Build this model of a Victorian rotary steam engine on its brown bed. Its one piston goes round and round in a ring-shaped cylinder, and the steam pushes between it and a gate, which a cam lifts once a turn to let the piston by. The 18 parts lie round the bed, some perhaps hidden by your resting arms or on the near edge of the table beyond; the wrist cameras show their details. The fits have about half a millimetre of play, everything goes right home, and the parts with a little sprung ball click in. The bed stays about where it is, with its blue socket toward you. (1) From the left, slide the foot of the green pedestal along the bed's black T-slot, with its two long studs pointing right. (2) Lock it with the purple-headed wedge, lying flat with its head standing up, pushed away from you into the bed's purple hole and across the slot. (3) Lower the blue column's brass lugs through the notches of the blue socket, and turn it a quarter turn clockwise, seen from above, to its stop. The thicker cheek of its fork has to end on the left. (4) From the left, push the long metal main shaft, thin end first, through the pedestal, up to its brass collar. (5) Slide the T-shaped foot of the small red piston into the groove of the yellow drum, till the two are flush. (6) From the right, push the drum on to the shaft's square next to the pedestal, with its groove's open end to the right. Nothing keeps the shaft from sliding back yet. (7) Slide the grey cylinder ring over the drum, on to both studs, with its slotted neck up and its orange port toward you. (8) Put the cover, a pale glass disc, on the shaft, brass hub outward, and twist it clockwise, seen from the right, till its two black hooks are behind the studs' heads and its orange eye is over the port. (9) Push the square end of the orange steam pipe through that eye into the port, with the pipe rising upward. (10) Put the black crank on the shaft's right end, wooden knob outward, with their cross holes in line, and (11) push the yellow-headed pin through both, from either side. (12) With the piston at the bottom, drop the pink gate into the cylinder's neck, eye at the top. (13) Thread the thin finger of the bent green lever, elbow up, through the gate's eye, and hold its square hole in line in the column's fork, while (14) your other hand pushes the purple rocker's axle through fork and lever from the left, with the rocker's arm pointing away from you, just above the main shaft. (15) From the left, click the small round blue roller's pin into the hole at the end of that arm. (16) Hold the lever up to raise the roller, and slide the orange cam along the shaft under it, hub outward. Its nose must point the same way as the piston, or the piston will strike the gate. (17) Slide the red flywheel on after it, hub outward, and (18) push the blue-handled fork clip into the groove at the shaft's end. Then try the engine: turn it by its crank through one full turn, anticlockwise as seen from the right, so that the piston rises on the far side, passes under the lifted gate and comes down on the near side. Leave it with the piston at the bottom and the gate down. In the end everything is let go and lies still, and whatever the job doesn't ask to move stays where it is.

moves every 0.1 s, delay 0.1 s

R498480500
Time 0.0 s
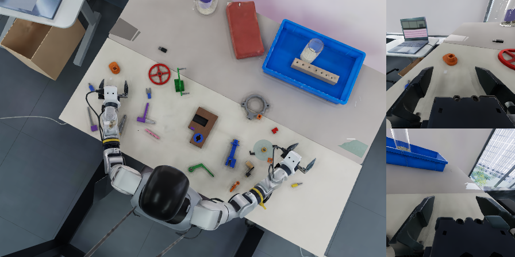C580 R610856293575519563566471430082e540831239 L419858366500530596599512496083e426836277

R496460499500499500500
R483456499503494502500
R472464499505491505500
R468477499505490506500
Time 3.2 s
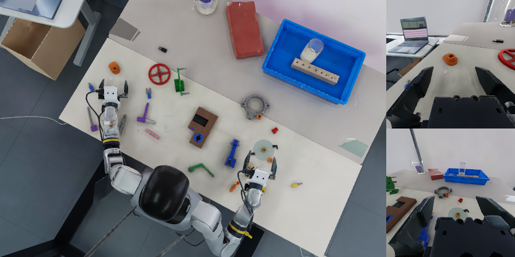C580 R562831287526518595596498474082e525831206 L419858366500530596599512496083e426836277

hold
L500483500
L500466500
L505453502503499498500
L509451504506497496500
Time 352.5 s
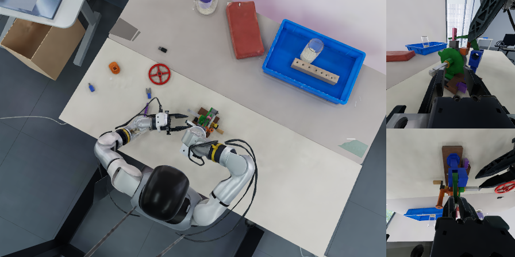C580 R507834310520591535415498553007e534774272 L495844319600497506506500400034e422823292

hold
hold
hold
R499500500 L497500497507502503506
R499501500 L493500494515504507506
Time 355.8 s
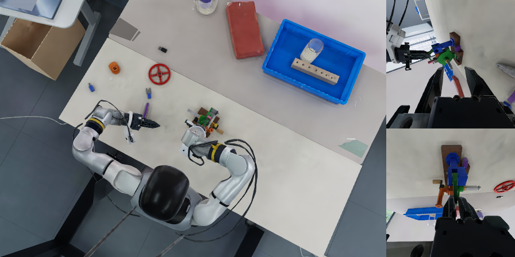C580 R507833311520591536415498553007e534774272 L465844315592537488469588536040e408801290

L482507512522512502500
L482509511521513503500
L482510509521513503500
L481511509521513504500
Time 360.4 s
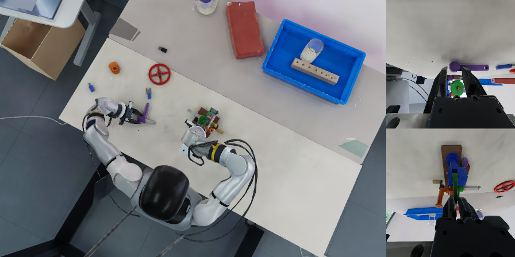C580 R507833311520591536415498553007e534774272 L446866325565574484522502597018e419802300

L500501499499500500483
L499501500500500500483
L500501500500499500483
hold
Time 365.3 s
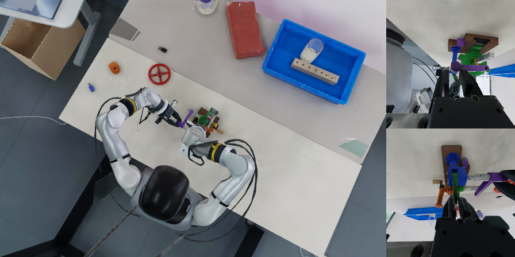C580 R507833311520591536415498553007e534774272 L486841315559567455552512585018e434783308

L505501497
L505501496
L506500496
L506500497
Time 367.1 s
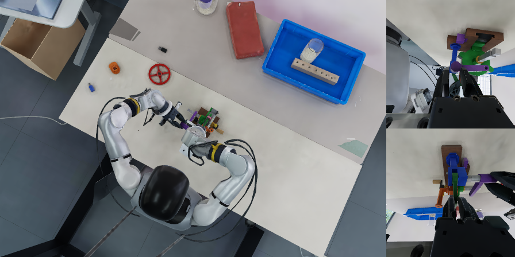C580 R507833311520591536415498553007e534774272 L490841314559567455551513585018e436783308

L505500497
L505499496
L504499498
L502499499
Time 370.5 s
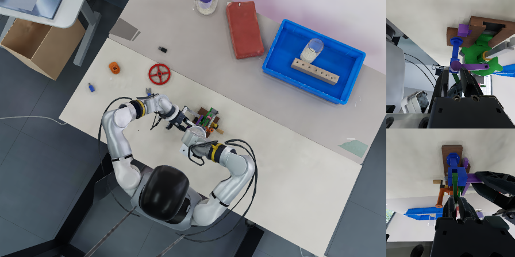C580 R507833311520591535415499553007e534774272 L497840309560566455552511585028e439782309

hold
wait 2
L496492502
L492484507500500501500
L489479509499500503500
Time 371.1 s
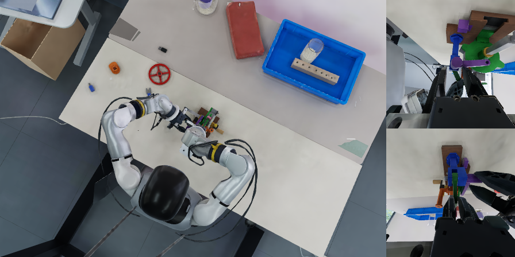C580 R507833311520591536415498552007e534774272 L496837310561565454553510584028e438780308

L486481511499498505500
R502499499502500498495 L476489517499498504500
R501499499505500496495 L467497521499498503500
R501499498506500496495 L465502522
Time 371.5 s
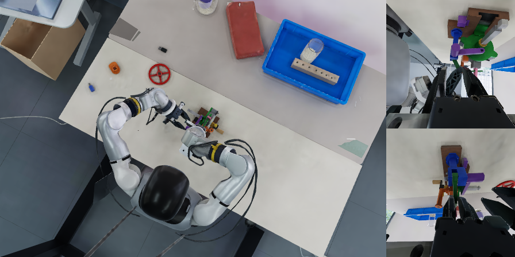C580 R507833310520591537415498553007e534774272 L492831313560565453553512584028e435778307

R501498499505500496495 L468504518501499503500
R502499499504500497495 L473505515501499503500
R502499500504500497495 L476506513500499503500
R501499500504500497495 L480506511500499503500
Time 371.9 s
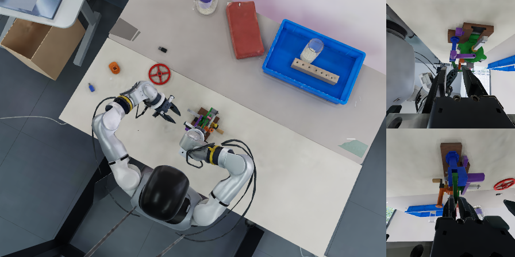C580 R507833310523588542415497553007e533774272 L483831319561565454553511584028e431779306

R501499500503500497495 L482505509500499503500
R501499500502499498495 L484504508500499503500
L485505507500498503500
R501499500502499498495 L486505507500498503500
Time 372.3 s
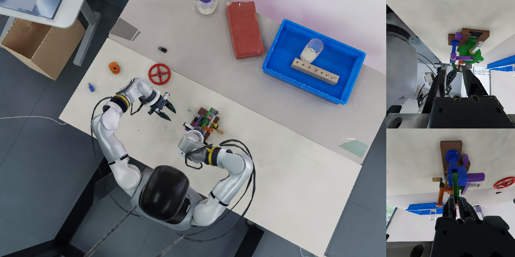C580 R506833310525586544415497553007e533774273 L479830321560565454553511584028e430780306

R502499500 L488506505499498503500
R501499500504500497495 L491506504499499503500
R500498499506500496495 L493505503499499503500
R499498498509501495495 L495504502500499503500
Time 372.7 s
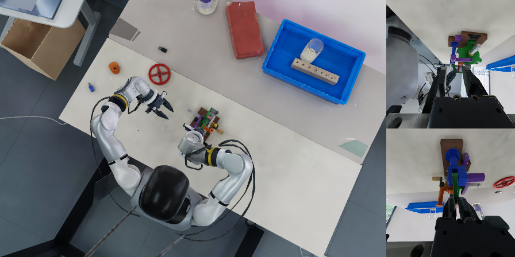C580 R506833310527584547415498552007e531773273 L478831322560565454553511584028e430781306

R499498498509501494495 L495505502500498503500
R500498499507501496494 L495505501499498502500
R501499500503501498494 L495504501
L497503501
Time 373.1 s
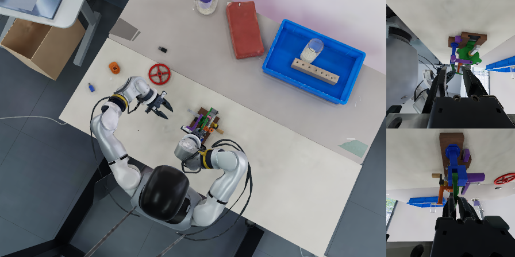C580 R506832309531579553415498552007e529773275 L477831322560565454552512584028e430781306

L498502501
L498501501
hold
hold
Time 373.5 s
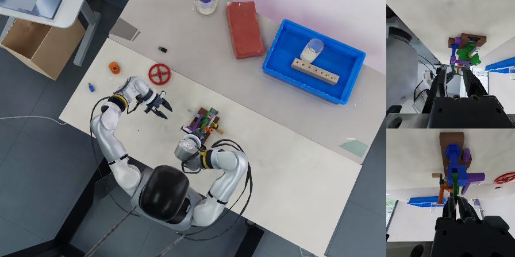C580 R506832309531579553415498553007e529773275 L477832322560566454551512585028e430781306

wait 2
L501500500e500500500
L502499500499499499500e500500500
L505497501499497497500e500500500
L508495502497496495500e500501500
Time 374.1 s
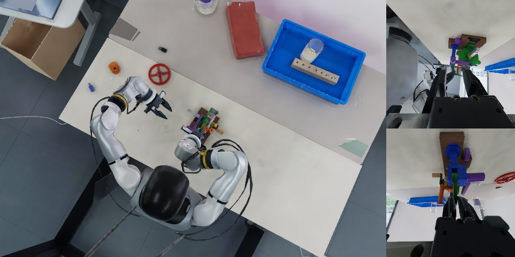C580 R506832309531579553415498553007e528773275 L476832322560566454551513585028e430782306

L511492503496493493500e499502500
L513490504494492491500e499503500
L515487506494490489500e499503500
L517486507492488488500e499504500
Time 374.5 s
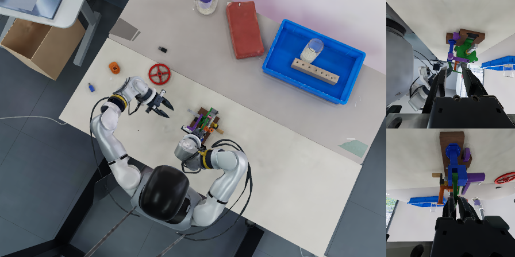C580 R506832309531579553415498553007e528773275 L479830323568558456545515588028e429782306

L518484510492486487500e499504500
L517482511490485485500e498504500
L517480513489484484500e498505500
L516478516488483483500e498505500
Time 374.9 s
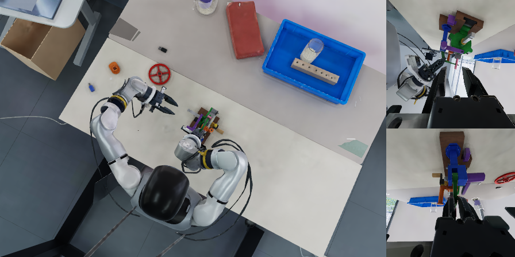C580 R506832309531579553415498553007e528773275 L484826327583543463532519593028e429784306

L515476519487482482500e498506500
L512475522486480481500e497506500
L510474525484479480500e497506500
L506474527483479480500e497506499
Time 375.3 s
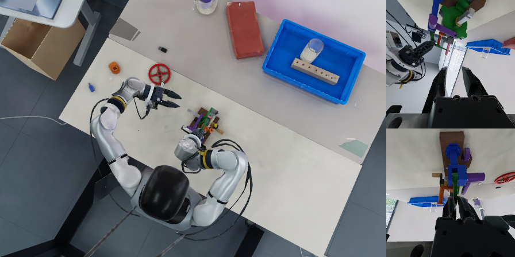C580 R506832309531579553415498553007e528773275 L488819334596521479515530594028e428787306

L503474529482479479500e497507500
L499474532482478479500e496507499
L495475535481477478500e496506499
L490476536480476477500e496506499
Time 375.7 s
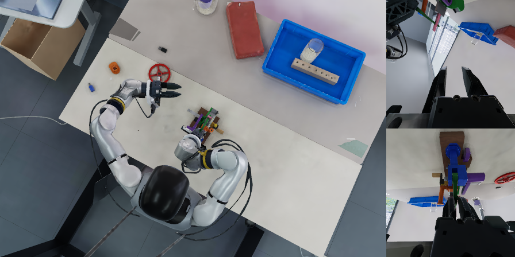C580 R506832309531579553415498553007e528773275 L488813343600497502500549587028e427789306

L485479537479476477500e496507498
L481482537478477476500e495507498
L477484537477478475500e496508498
L473486537477477474500e496507498
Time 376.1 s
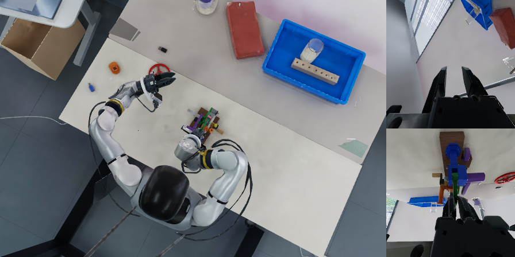C580 R506832309531579553415498553007e528773275 L482809356592477533492570571028e425792305

L469490536477477474500e495507498
L464494535478477474500e495507497
L462498532478479473500e495507497
L459500530478479472500e495506497
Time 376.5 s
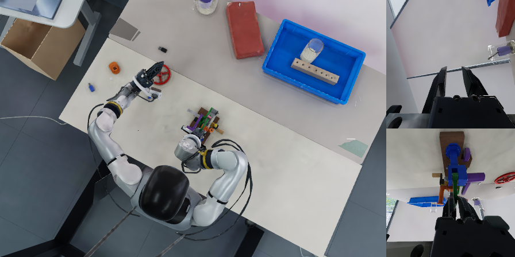C580 R506832309531579553415498553007e528773275 L470809367570467563499588547028e424795304

L456503528478479471500e495506497
L455506525479479471500e495505496
L454510521480480471500e495506496
L453512518481480471500e494505496
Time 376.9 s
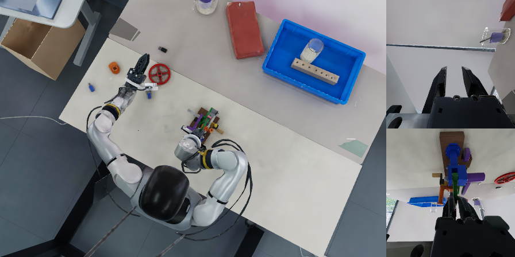C580 R506832309531579553415498553007e528773275 L457812375545468584516595528028e422797303

L453514515482480470500e494505496
L453515512484481470500e495505496
L454517508485481470500e495505496
L455517505487482471500e494504495
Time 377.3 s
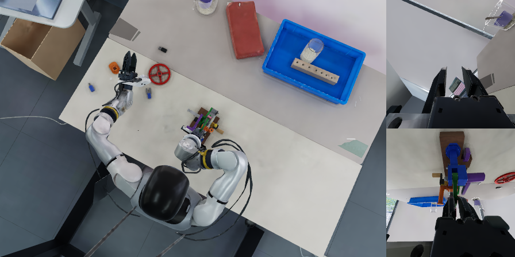C580 R506832309531579553415498553007e528773275 L439820380510480597545588514028e420800302

L456518502488482471500e494504495
L459519500489483472500e495504495
L460518498490482473500e495503495
L462518496492483473500e495503496
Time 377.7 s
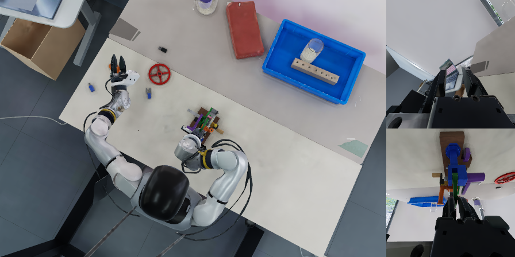C580 R506832309531579553415498553007e528773275 L425828380485495599567573514028e418802300

L464518494493483474500e495503496
L467518493494484475500e495503496
L468517492495484477500e495502496
L470515491497485478500e496502496
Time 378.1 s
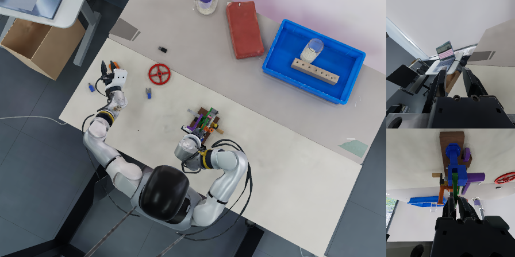C580 R506832309531579553415498553007e528773275 L414836377466511594582553523028e417803299

L472514491497486479500e496501496
L473513490498486481500e496501496
L476512490499487483500e496501496
L478511490499488484500e496501496
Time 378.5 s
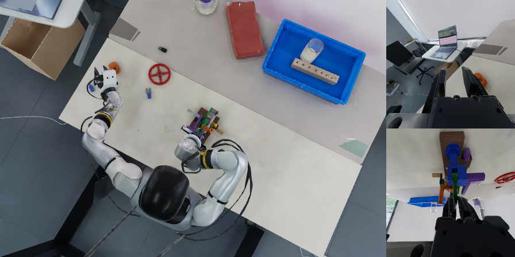C580 R506832309531579553415498553007e528773275 L406841373456522587586538534028e416804298

L481509491500489486500e497500497
L483507492500490488500e497500497
L485506493500491490500e497500498
L487506493500493491500e497500497
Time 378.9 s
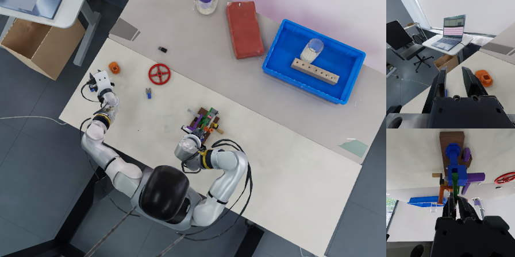C580 R506832309531579553415498553007e528773275 L400846370449532580586524545028e415804297

L489503495501494493500e498500498
L492502496501495495500e498499498
L494500498501497497500e499499499
L496499499e499499499
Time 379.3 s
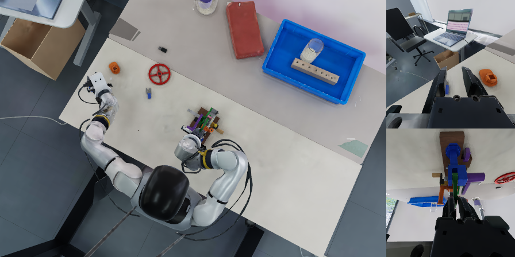C580 R506832309531579553415498553007e528773275 L397848368446535577584518551028e415805296

L498499499
L498499499
L498498500
L499498500
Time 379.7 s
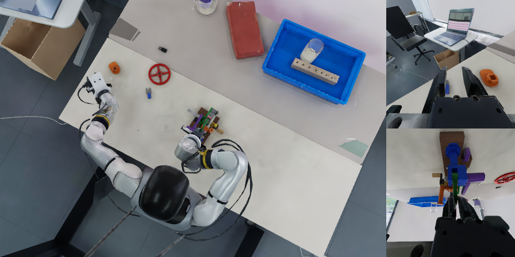C580 R506832309531579553415498553007e528773275 L397848368446535577584517551028e415805296

hold
hold
hold
hold
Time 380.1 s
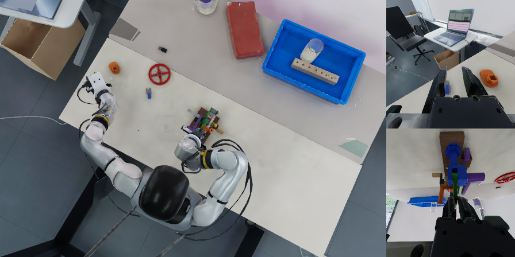C580 R506832309531579553415498553007e528773275 L397847368446535577584517551028e414804295

L499505489498500495509
L498511479496500489509
L500514474496500486505
L506510480498501485500
L508504488499501487500
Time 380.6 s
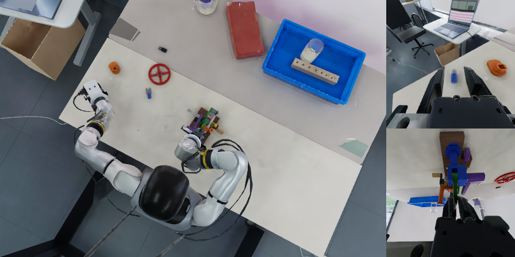C580 R506832309531579553415498553007e528773275 L394853358450546573585511552037e409804290

L507503494500501491500
L507504499501501494500
L504508498501500496500
L502510496500500497500
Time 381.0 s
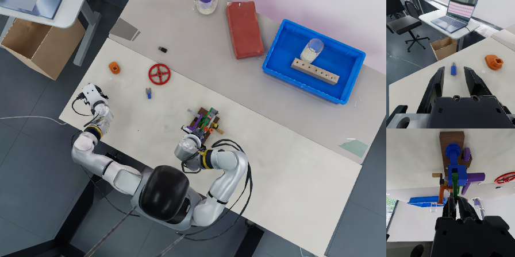C580 R506832309531579553415498553007e528773275 L396855356454550573586504551037e407805286

L501509496500500497500e498512492
L500508497e498512492
L501505499500501498500
L500501502
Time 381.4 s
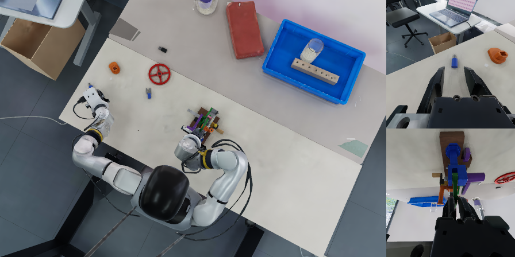C580 R506832309531579553415498553007e528773275 L396859354455553572585500552037e407808285

L500503500
hold
Le499505497
Le499505497
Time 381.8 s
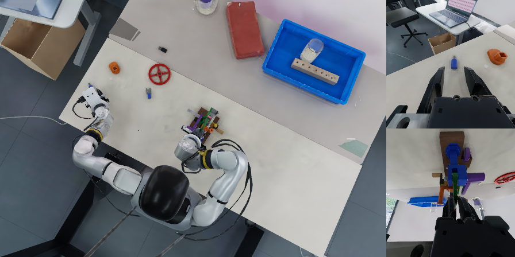C580 R506832309531579553415498553007e528773275 L396859354456553572585500552037e407808284

hold
L500498501
hold
hold
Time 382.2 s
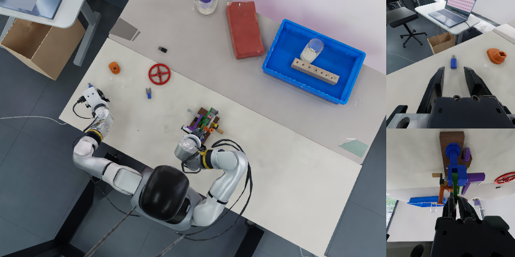C580 R506832309531579553415498553007e528773275 L396859354456553573586500551037e407809284

L498504504
L497510507500501501500
L496509506
L496510504
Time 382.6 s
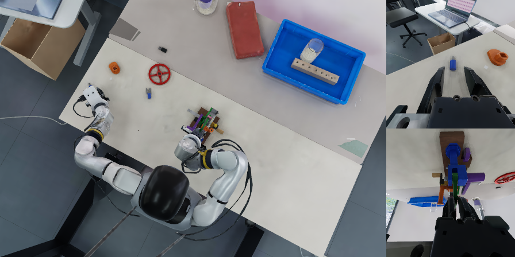C580 R506832309531579553415498553007e528773275 L395861356456552573586500551037e408812284

L496509505e505514498
L497510506500502500500e506516499
L497505504
L495502504
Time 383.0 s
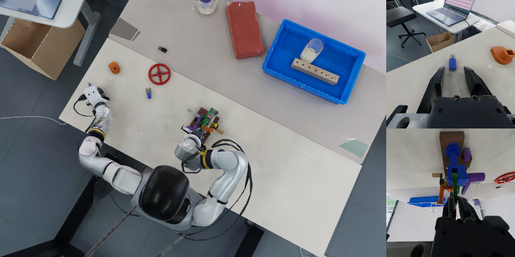C580 R506832309531579553415498553007e528773275 L395864358457553573586500550037e410816285

L499505504
L499508504
L498508504
L499507502
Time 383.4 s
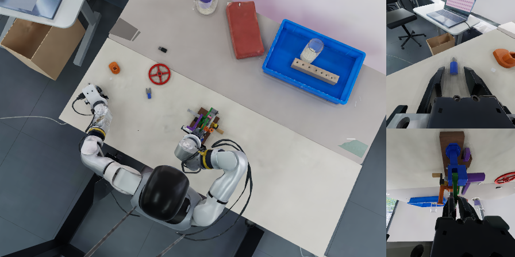C580 R506832309531579553415498553007e528773275 L393866359457552574586500550037e411817286

L499505501
L501503500
L502502500499501500463
L503502500499501500463
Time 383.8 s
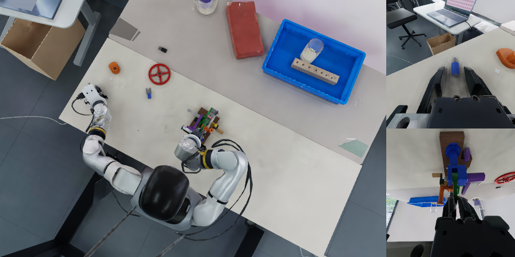C580 R506832309531579553415498553007e528773275 L392866360456552574586501551023e412818286

L503502500499501500477
L501501500500500500485
L501501499500500500485
L501501499500500500485
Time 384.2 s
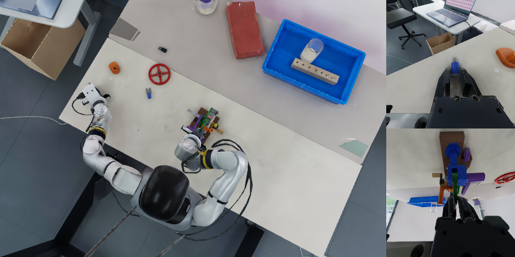C580 R506832309531579553415498553007e528773275 L393866360457552574587501550015e411817286

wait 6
L507484498501505501490
L513467496502509502490
L525465496504516502490
L535472498506520501490
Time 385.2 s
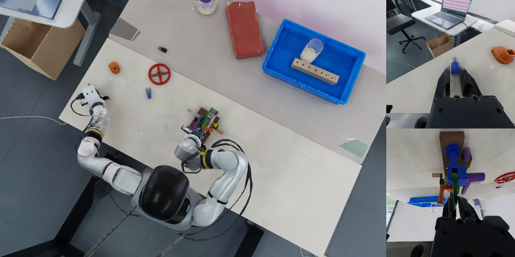C580 R506832309531579553415498553007e528773275 L394861358460550577590505543015e408814283

L538480497507522501490
L537480498508523503490
L537481498509523503490
L536482497508523504490
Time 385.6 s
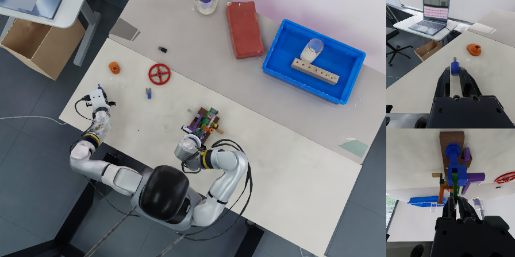C580 R506832309531579553415498553007e528773275 L407855355482545588598506517015e404807280

L535484496507524504490
L535485495507524505490
L535487494507524504490
L535488493507523504490
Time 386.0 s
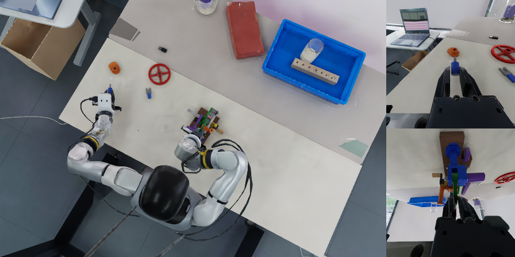C580 R506832309531579553415498553007e528773275 L419851353506538592599510490015e403805279

L534488493507523505490
L534488493507523505490
L533489492506524505490
L533490492506524505490
